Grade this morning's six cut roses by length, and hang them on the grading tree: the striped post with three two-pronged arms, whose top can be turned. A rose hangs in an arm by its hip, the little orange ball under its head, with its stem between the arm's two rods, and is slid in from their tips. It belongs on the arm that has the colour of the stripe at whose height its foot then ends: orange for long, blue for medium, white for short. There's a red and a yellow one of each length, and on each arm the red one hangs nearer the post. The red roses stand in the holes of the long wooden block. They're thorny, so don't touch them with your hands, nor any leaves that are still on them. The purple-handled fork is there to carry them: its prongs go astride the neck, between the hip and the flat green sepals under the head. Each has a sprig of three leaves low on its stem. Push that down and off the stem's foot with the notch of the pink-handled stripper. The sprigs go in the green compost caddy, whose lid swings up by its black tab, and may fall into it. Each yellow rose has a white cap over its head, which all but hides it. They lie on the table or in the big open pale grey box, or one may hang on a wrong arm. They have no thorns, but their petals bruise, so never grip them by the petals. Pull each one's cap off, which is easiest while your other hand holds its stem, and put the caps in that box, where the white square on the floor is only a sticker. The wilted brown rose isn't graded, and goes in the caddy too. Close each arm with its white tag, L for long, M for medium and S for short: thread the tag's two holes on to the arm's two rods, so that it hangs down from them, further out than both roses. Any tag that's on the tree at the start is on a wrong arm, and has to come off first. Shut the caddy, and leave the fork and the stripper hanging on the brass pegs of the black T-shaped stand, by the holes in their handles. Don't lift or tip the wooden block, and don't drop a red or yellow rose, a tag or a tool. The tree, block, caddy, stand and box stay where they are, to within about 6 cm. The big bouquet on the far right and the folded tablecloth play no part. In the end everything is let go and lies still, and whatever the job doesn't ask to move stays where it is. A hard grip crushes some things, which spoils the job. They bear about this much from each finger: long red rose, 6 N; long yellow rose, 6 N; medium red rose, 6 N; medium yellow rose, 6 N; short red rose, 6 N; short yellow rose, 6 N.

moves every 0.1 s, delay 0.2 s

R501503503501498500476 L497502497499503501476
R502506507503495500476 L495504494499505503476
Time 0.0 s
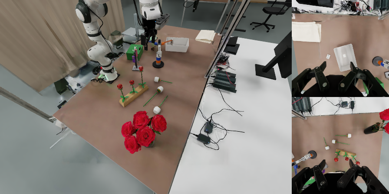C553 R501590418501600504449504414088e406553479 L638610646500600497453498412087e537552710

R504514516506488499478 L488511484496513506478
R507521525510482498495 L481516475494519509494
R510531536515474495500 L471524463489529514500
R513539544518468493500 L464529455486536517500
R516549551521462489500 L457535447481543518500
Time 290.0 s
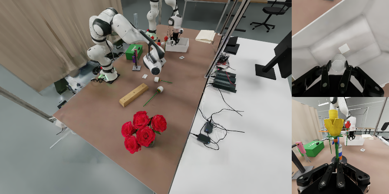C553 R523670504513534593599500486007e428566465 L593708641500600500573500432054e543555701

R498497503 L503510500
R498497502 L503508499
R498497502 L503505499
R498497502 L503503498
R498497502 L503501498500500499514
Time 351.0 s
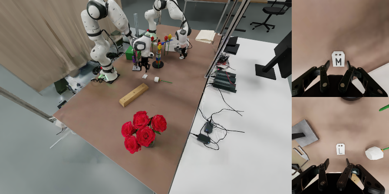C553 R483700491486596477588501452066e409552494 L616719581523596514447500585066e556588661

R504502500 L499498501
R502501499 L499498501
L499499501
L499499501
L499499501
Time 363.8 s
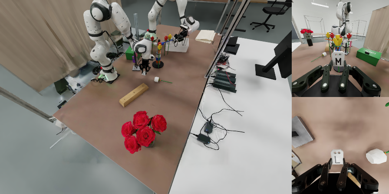C553 R484706490486597479589503454044e414554492 L571658571417527452450499586043e574577692

R507438486529493495490 L499503494
R512434487535491494490 L500502496
R519434489540490493490 L501502497
R530440493543489491490 L501501499
R539447495545489490490
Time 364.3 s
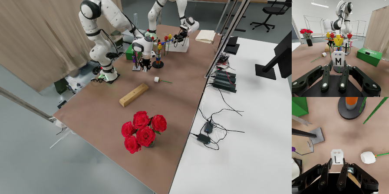C553 R489689487489598516592516465044e404551490 L571658570416527452450499587043e575578691

R548455496546490489490
R555462497546491488490
R558471497544492488490
R559477496542493488490
R554484497537495489490
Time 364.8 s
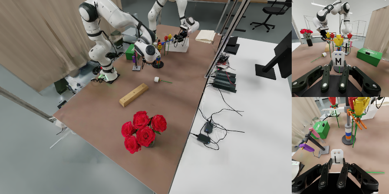C553 R502667485499573568598514486044e410554482 L571658569417527452450499586043e575578691

R549487498533496489490
R540490500527497491490
R532490502522497492490
R522490508514497495490
R514490514509498497490
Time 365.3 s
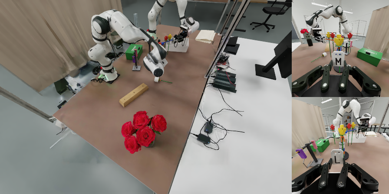C553 R520662483505537593600503494044e430567466 L571658569417527452449499586043e575578691

R507490520505499498490
R503490525503499499490
R500491523
R499493521
R498495516
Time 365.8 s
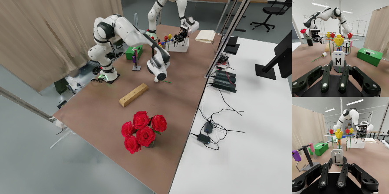C553 R525661487504528596600500496044e435573463 L571658569417527452449499586043e575578691

R497496512
R497496509
R497496507
R497496507
R497496507
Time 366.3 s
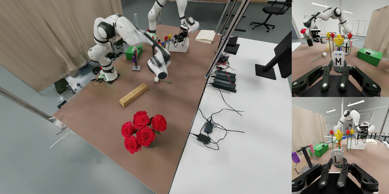C553 R525660490503526596600500497044e436572464 L571658569417527452449499586043e575578691

R497497507
R497497506
R498498504
hold
hold
hold
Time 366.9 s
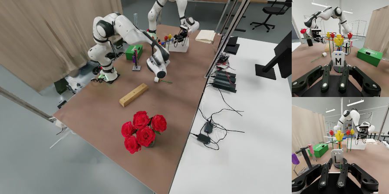C553 R524659492504527596600500496044e434571465 L571658569417527452450499586043e575578691

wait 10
L500501500
L500502499
L499503498
L499504498
L499504498
L499504498
L499504498
L499503498
L499503498
L499502499
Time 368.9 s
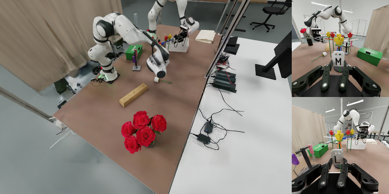C553 R524660492504527596600500496044e434571465 L571659569417528452449499586043e575578691

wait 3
L500501498
L500502498
L500502498
L501501498
L500501498
L499500497
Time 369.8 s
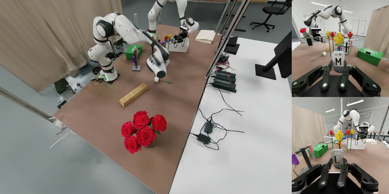C553 R524660492504527596600500496044e434571465 L570660569417527452450498586043e575578691

L498500497
L496500496
L496500496
L496499496
L496499497
L496499497
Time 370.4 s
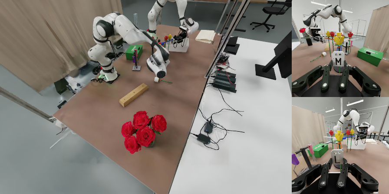C553 R525659492504527596600500496044e434571465 L569660568417528452450499587043e575579690

L497499498
L498499498
hold
hold
hold
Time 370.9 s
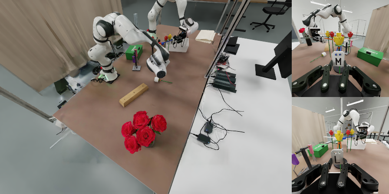C553 R525659492504527596600500496044e434571465 L568660567417528452450499587043e575579690

hold
L498499498
L496499497
L493499495
L490499493
L491499493
L492499494
L495499496
L498499497
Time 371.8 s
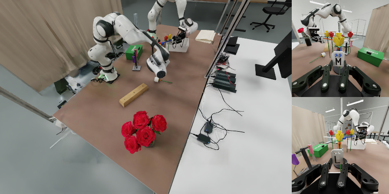C553 R525659492504527596600500496044e434571465 L566660566416528453451499587043e574578689

L500499498
L500499498
L500499498500498502519
L500499498500498502519
L500499498500499501519
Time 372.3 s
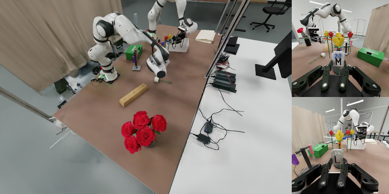C553 R525659492504527596600500496044e434571465 L565660566416528453451499587043e574578689

L501498498500499501512
L501497498
L501497498
L501497498
L501497498
L501497498
L501497498
L501498499
